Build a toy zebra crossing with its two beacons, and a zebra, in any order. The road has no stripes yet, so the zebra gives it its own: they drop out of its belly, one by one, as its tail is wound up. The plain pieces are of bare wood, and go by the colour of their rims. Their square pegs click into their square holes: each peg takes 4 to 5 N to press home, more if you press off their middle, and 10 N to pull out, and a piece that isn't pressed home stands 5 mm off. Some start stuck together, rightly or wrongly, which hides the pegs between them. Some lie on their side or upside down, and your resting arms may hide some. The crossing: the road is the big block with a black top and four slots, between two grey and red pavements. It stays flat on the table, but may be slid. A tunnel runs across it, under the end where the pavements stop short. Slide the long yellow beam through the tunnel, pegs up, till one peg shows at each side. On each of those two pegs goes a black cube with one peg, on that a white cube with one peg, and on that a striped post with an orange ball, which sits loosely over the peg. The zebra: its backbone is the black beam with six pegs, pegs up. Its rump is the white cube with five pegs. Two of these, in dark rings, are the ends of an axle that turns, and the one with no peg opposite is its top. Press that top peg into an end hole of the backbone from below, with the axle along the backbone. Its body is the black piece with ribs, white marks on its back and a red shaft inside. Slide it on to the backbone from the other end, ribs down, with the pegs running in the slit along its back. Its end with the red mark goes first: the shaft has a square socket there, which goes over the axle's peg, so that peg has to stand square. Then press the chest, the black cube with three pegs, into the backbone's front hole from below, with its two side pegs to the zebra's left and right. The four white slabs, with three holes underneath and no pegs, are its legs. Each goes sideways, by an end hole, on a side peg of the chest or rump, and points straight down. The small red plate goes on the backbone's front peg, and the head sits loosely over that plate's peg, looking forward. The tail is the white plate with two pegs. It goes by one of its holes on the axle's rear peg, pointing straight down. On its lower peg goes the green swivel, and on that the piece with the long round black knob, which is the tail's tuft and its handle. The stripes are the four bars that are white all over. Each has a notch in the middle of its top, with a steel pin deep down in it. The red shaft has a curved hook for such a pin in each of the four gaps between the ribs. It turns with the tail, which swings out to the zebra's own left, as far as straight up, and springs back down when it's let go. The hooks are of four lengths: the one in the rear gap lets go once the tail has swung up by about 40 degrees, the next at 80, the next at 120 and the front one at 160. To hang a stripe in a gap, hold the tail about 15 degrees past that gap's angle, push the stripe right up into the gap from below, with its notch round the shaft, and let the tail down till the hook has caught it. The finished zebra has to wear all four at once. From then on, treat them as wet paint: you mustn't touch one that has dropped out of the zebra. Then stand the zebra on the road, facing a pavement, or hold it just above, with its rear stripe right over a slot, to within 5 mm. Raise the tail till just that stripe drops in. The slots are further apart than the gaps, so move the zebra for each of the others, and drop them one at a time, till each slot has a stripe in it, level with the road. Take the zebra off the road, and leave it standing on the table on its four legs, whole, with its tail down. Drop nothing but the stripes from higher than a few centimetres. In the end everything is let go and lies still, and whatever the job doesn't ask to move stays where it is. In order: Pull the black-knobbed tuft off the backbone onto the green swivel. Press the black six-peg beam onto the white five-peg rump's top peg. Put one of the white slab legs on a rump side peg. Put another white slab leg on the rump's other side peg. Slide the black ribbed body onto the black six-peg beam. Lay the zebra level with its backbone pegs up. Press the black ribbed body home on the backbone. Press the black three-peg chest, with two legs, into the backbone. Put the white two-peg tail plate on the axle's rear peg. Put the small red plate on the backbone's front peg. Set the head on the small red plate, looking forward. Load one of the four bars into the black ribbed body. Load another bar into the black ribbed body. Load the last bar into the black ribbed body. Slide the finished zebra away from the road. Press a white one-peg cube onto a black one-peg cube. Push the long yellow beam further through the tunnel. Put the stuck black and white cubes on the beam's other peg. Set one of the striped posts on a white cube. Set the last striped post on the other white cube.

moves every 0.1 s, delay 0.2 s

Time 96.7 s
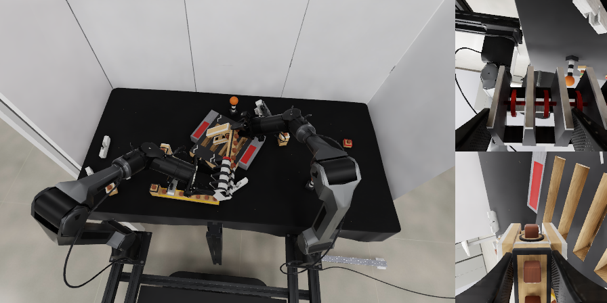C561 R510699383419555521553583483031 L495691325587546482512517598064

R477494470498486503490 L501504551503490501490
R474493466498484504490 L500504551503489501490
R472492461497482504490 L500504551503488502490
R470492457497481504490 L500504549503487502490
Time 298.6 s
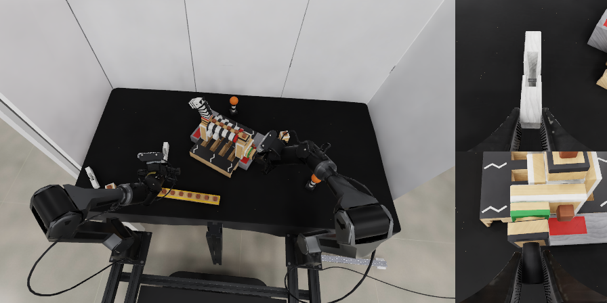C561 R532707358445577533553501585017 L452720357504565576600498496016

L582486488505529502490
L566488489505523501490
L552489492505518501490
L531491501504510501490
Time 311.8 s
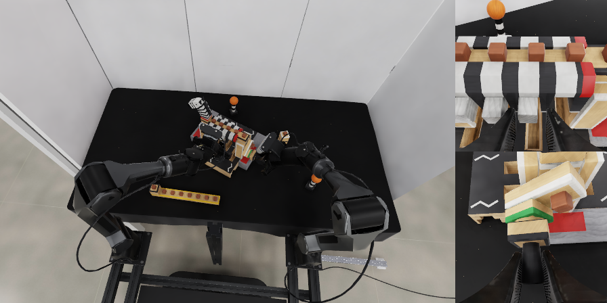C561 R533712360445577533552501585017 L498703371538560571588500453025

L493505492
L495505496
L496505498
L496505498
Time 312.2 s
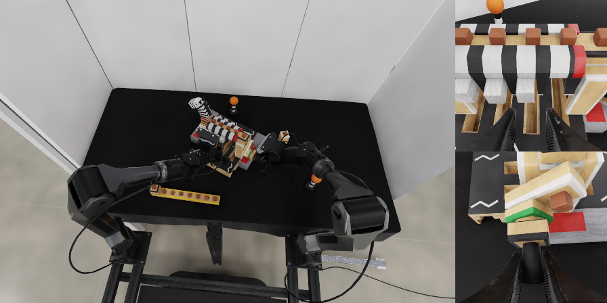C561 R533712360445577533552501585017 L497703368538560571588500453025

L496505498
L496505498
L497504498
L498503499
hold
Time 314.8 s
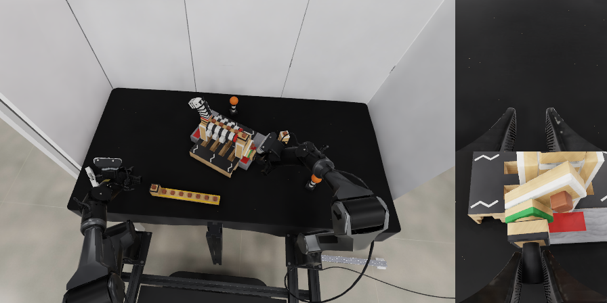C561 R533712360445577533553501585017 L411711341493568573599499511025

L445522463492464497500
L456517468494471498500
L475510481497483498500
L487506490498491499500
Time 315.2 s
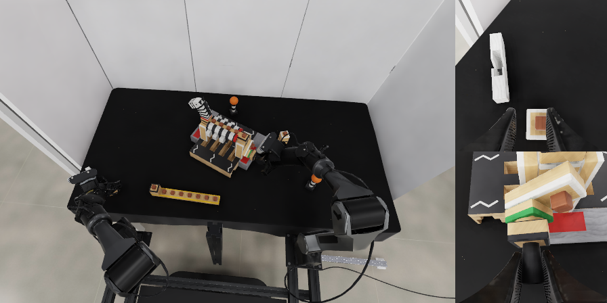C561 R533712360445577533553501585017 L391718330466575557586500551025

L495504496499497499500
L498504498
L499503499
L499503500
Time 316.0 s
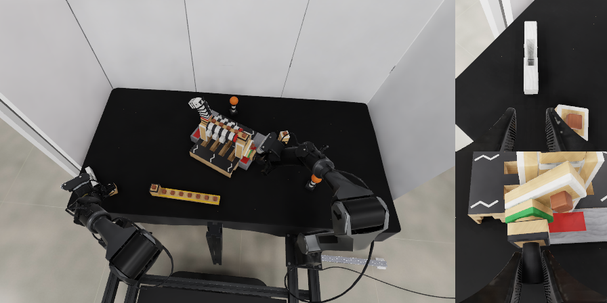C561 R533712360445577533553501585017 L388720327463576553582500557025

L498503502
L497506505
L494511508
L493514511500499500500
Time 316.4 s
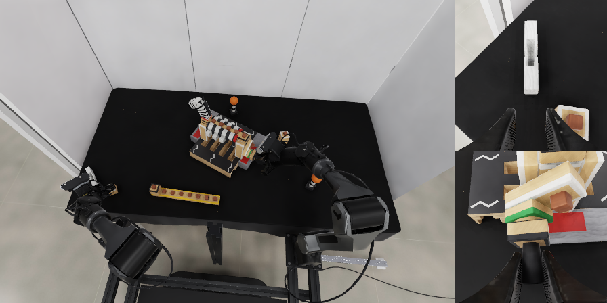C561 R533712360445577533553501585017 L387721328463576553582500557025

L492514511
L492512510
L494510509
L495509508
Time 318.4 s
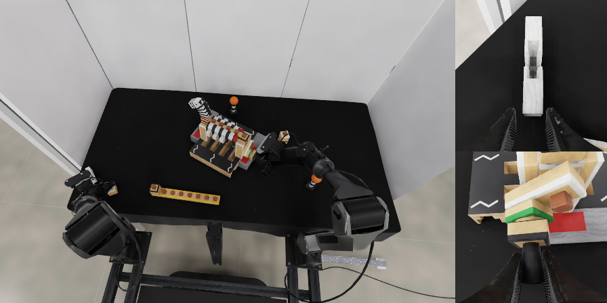C561 R533712360445577533553501585017 L383729333464578551582500558025

L499500502
hold
hold
L500502499
L500502499
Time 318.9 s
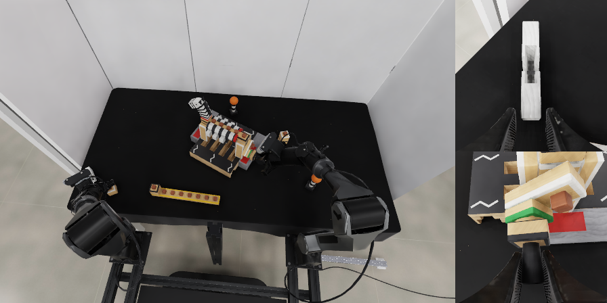C561 R533712360445577533553501585017 L383728334464577552582500557025

hold
L498502500500499498500
L498502500
hold
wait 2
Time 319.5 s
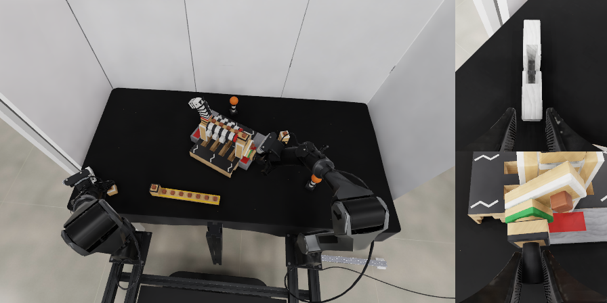C561 R533712360445577533553501585017 L383729334465578552582498557025

hold
L500500500499500501475
L501500500499500501475
L500500499499500501485
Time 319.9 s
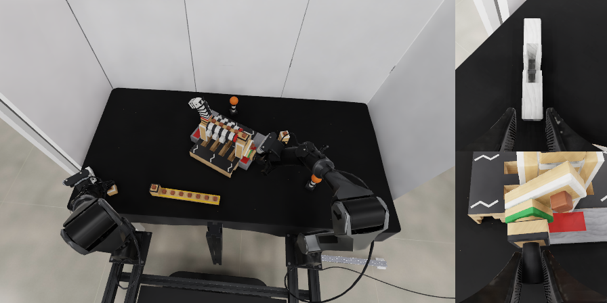C561 R533712360445577533553501585017 L383729334465578552582498557016

L499500498500499501485
L499500498500499500485
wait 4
L499499499
L499497500
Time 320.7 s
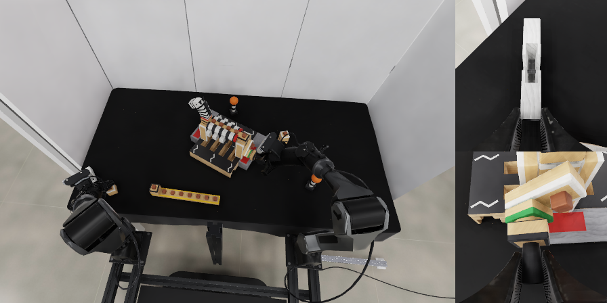C561 R533712360445577533553501585017 L383729334465578552582498557015

L496489503501501504490
L491482505503501507490
L485473509505500511490
L481466511507500513490
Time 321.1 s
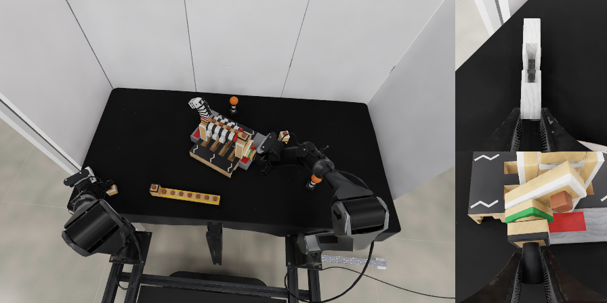C561 R533712360445577533553501585017 L382727334463577552582500558015

L485461517509502512490
L492458524511505510490
L511458539513512505490
L528458551514520501490
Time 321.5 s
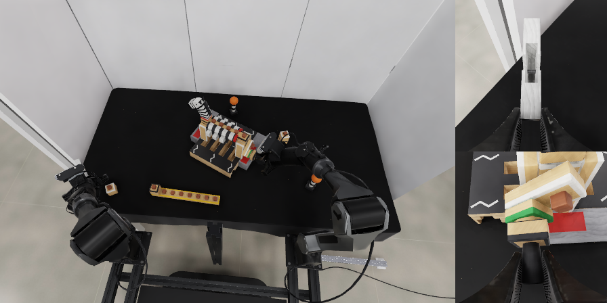C561 R533712360445577533553501585017 L377717338454567559581505558015

L550462557512527496490
L564466557510531492490
L577474548505532488490
L585481539500533487490
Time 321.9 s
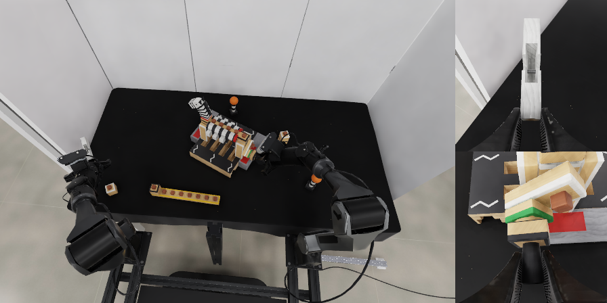C561 R533712360445577533553501585017 L388705355472559576593498537015

L589492525493532486490
L591500514487531487490
L587509501482528490490
L582514492479525494490
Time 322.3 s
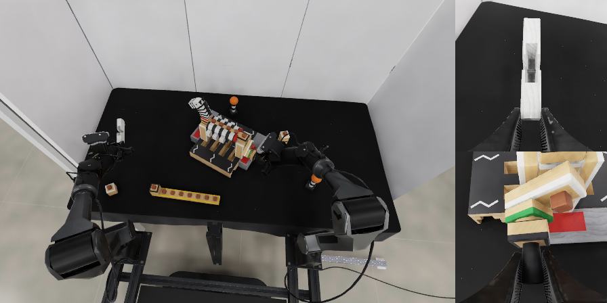C561 R533712360445577533553501585017 L416699365509562578599484502015

L572518484478520499490
L563520481478516504490
L552520481482512509490
L546520482485509512490
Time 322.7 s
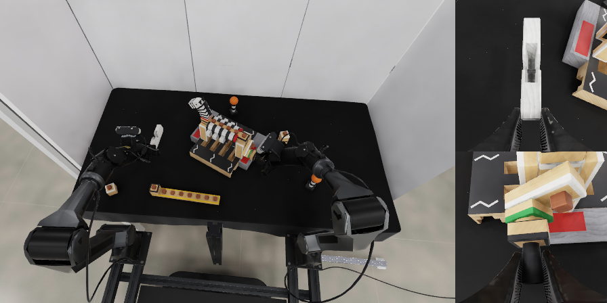C561 R533712360445577533553501585017 L442704361529577557596478480015

L542517487491507513490
L540515490496505514490
L543511493503505513490
L547508494507505511490
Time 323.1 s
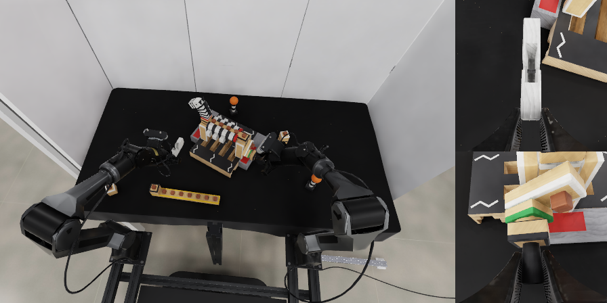C561 R533712360445577533553501585017 L457710355523587543596488473015

L556505492511507506490
L563504490514509502490
L565504486514511498490
L567503483513513495490
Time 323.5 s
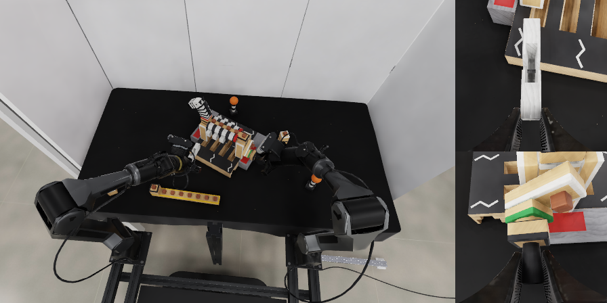C561 R533712360445577533553501585017 L473713352517585550594501466015

L553501488509511494490
L539500494505508495490
L525500503503505498490
L518500509501503499490
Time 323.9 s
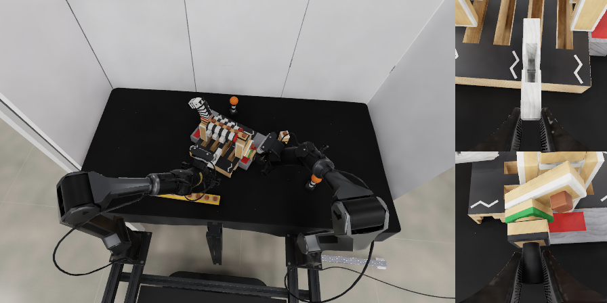C561 R533712360445577533553501585017 L490714348527578557590501456015

L516500516
L517500522
L518501528
L520502530
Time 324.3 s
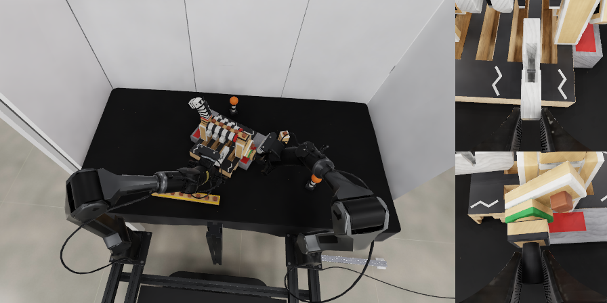C561 R533712360445577533553501585017 L495714353529577557589500455015

L521502531
L521502531
L518500526
L516499521
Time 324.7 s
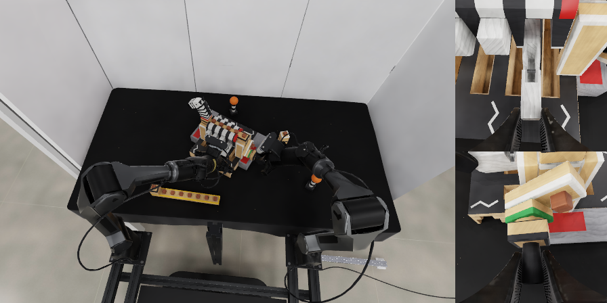C561 R533712360445577533553501585017 L500714363528577557589501455015

L512498513
L508497508
L505498503
L503499502
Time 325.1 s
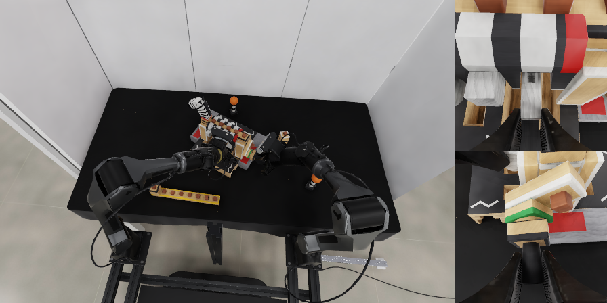C561 R533712360445577533553501585017 L504714369529577557589500454015

L502500501
hold
hold
hold
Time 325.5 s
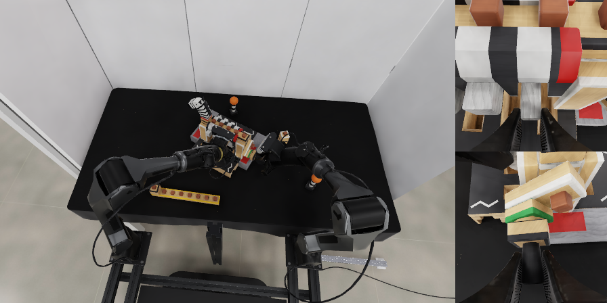C561 R533712360445577533553501585017 L504713369530577557589500454015

hold
hold
hold
hold
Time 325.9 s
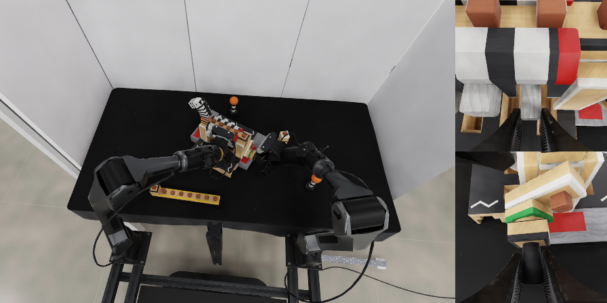C561 R533712360445577533553501585017 L504713369529577556588500453015

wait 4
L500500499
hold
L500498499500501501490
L500496499
L500493499
L500489499
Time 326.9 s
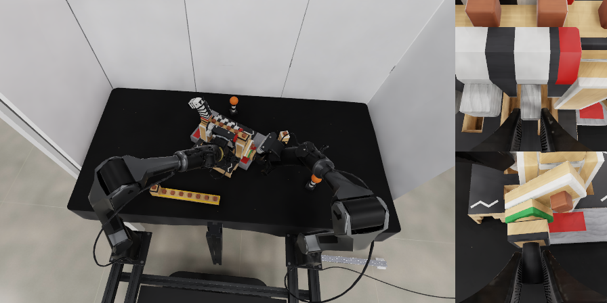C561 R533712360445577533553501585017 L504713369529578556588501453015

L500485499
L500482500
R499499499 L501480500
R499499498 L501481499
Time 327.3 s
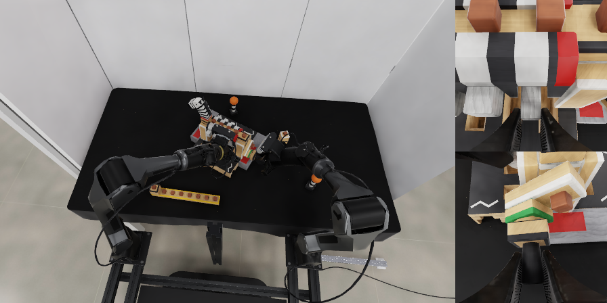C561 R533712360445577533553501585017 L504712369528579555588502453015

R499499498 L500484499
R499499498 L500485499
L500486499
L500485499
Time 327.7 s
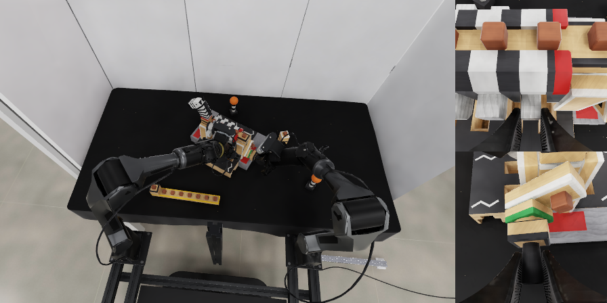C561 R533712359445577533553501585017 L504708369528579555588502453015

L500485499
L500486499
L500487499
L500489499
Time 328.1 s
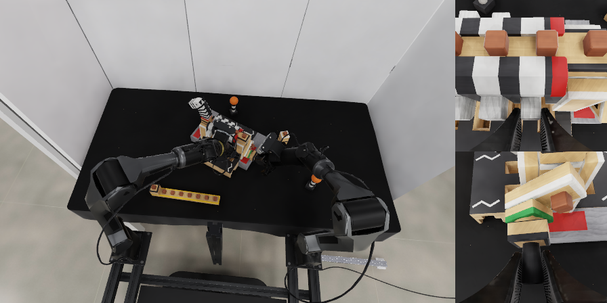C561 R532712359445577533553501585017 L504706369528579555588502453016

L500491499
L500491500
L500492500
L500492500
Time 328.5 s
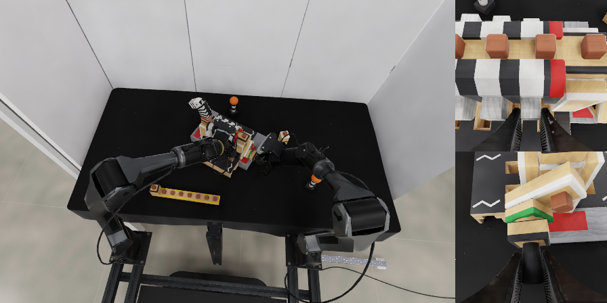C561 R532712359445577533553501585017 L504706369528579555588502453016

L500493500
L500495500
L500496500
hold
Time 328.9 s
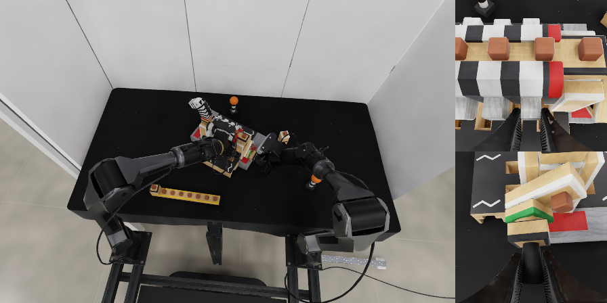C561 R532712359445577533553501585017 L504704369529578555588502452016

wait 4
R500501501
R501503502
R502506505
R503509507
R505511510
R506511511
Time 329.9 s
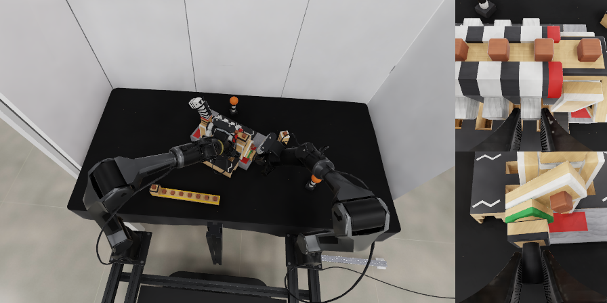C561 R533712360445577533552501585017 L504704369528578555588502453016

R506509512
R506507512
R505505510
R503504507
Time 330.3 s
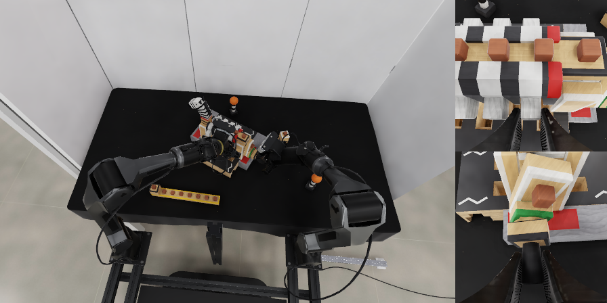C561 R534715363445577534553500585017 L504704369528578555588502452016

R501503504 L501499501500500499514
R501502502 L501499501500500499509
R500502502 L501499501500500499507
R501502502 L501505500
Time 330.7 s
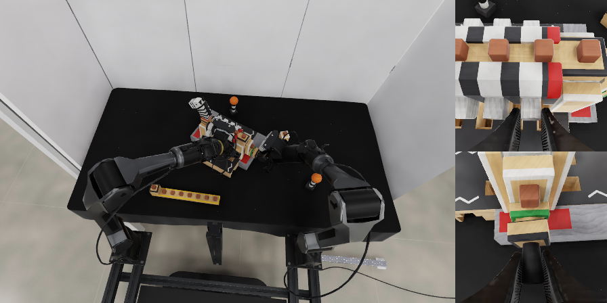C561 R535715364446577534553500585017 L504702369529577556588501453025

R501502502 L500509499
R500502501 L500508499
R500502501 L499508498
L498508497
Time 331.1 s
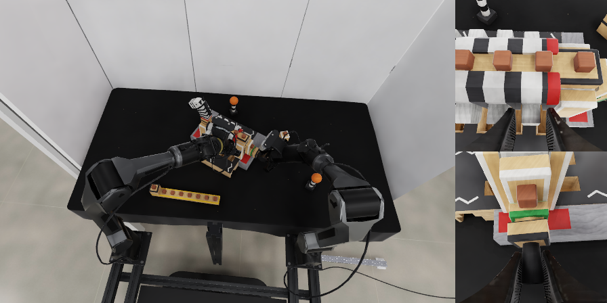C561 R535715365445576534553501585017 L505701369530577557588500453025

L496507492
L494506488
L492503484
L492498482
